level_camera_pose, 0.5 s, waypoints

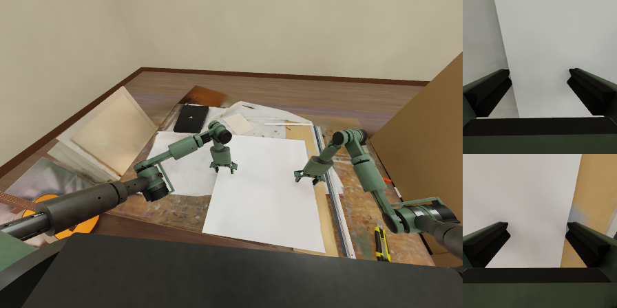R 375 760 440, -8 100 0, 98 8 -16, 75. L -61 761 515, 7 100 -3, 98 -7 -17, 75. Base. Head 5 50. Camera 778, -2 76 65, 100 3 0
R594690360492600500598508484075 L485690379507600497598493483075 B500500500 E500500

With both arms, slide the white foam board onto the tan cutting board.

R608691362491600501599509486075 L498691378507600498599493486075 B500500497
